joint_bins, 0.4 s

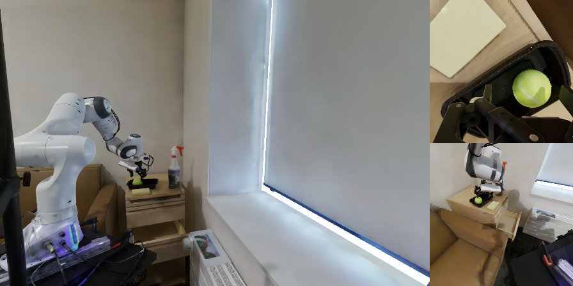R joints 43 50 -17 -91 45 154 -11, 675 356 76, 24 25 -94, -12 97 23, 89. Camera -379 -821 531, 88 46 -12, 47 -88 2

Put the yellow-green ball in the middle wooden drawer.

132 136 121 140 122 123 138 255
